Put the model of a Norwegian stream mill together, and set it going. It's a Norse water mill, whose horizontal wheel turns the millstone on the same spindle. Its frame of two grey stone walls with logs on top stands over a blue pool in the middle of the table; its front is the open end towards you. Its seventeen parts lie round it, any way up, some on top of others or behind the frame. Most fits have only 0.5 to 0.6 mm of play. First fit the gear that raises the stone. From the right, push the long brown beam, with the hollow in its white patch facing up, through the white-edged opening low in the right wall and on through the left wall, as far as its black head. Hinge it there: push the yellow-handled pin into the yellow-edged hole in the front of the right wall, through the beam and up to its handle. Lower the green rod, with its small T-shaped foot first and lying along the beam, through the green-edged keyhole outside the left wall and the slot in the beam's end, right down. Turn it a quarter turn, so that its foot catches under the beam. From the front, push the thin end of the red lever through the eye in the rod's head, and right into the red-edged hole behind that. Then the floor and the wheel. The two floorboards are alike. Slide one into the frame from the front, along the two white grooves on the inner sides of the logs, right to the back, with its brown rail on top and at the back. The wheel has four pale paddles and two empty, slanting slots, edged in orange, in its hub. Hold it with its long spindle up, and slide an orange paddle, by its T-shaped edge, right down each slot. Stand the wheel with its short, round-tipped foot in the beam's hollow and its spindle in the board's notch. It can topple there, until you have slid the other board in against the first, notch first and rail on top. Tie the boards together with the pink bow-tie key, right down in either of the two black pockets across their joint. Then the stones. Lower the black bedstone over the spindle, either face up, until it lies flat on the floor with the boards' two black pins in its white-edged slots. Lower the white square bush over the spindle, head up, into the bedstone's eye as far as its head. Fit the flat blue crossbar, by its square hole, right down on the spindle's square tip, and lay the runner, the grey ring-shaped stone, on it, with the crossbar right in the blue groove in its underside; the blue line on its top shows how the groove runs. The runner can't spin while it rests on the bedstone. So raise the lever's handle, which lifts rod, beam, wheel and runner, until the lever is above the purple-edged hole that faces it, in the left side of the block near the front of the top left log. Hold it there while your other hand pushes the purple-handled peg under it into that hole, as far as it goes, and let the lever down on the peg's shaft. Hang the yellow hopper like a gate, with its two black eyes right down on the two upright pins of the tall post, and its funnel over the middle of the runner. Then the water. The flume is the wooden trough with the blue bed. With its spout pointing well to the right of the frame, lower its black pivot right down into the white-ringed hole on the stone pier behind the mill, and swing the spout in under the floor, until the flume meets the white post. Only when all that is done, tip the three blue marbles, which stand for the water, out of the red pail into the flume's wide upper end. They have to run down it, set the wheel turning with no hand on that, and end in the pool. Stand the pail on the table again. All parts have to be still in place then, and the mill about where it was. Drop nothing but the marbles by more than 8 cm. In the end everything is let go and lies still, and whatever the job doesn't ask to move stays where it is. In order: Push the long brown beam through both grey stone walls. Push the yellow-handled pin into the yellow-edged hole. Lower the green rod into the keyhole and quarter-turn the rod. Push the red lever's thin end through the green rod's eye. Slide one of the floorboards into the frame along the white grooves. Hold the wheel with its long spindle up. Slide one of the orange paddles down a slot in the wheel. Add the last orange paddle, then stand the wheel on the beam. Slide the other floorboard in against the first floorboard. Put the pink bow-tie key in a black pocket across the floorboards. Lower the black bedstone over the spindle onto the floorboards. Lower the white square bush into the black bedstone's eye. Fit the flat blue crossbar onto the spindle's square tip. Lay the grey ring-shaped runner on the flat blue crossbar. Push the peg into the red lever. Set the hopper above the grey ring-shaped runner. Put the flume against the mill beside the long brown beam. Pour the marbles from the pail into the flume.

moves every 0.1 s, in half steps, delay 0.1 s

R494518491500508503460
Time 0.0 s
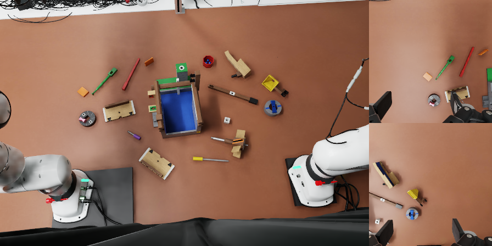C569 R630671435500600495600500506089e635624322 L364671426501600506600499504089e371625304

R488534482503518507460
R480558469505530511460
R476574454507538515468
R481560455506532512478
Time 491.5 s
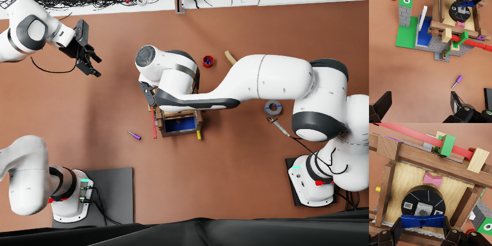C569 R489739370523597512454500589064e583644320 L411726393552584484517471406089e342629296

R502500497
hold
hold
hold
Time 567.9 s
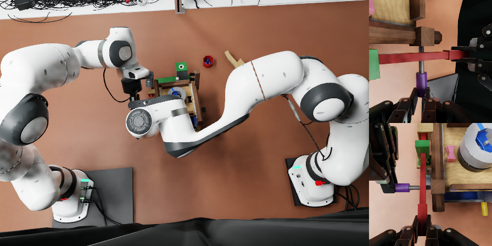C569 R466740333497596528599499514015e583649331 L449745345510570429510429431016e393629308

L508498499
R496502502
L497500498
L495500497
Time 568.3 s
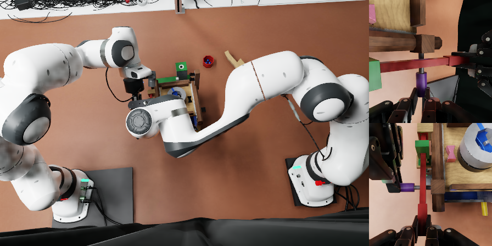C569 R466740333497596528599499514015e583649331 L451745346510570430510429430016e394630308

L495500497
L495500497
R496502502 L495500497
L495500497
L495500497
R496502502 L495500497
R496502502 L498500496
L501500498
L507500497
L511500498
L516500499
L520500502
L519500501
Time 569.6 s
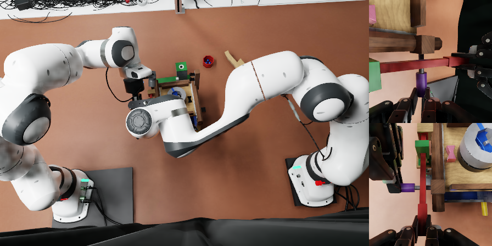C569 R466740333497596528599499514015e583649331 L451745346510570429510429431016e394630308

R496502502 L519500501
L519500501
R496502502 L518500503
L518500503
L516500502
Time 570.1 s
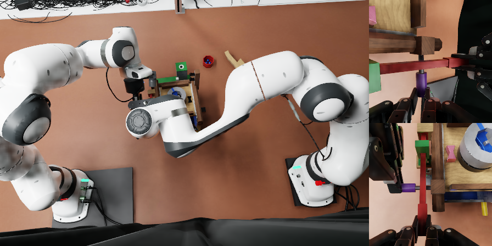C569 R466740333497596528599499514015e583649331 L452745346510570430511429431016e395630309

L513500502
R496502502 L509500501
R496502502 L504500501
R496502502 L504500501
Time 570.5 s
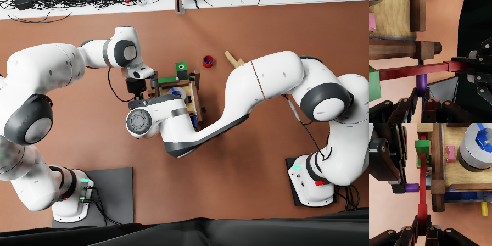C569 R466740333497596528599499514015e583649331 L453745346510570430510429430016e395630309

R496502502 L504500501
R496502502 L504500501
L504500501
R496502502 L504500501
R496502502 L504500501
R496502502 L504500501
R496502502 L504500501
R496502502 L504500501
R497504500 L503498500
R497506500503500502490 L500496500
R499508502 L500496500500500500514
R499510502505498503490 L500496500500500500511
R497510500507498505490 L500496500500500500511
R497512500507498505490 L492500501
